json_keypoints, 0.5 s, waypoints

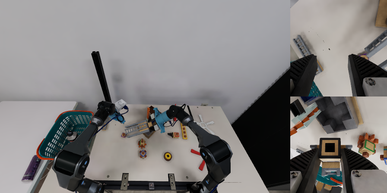R 348 -20 135, 16 52 -84, -90 -28 -34, 31. L 380 207 166, 40 -3 -92, -56 -80 -22, 47. Camera -87 36 853, 70 -2 -71, 1 -100 3
{"right": {"points": [329.5, -83.0, 235.9, 371.3, -13.0, 144.2, 325.5, -27.4, 126.6]}, "left": {"points": [331.3, 210.2, 276.2, 360.9, 180.2, 158.9, 398.2, 233.9, 173.8]}}

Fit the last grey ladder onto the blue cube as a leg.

{"right": {"points": [327.7, -82.9, 240.2, 355.8, -16.2, 143.9, 337.9, -21.8, 136.9]}, "left": {"points": [361.0, 268.1, 232.0, 389.7, 235.7, 115.1, 412.1, 299.2, 122.6]}}
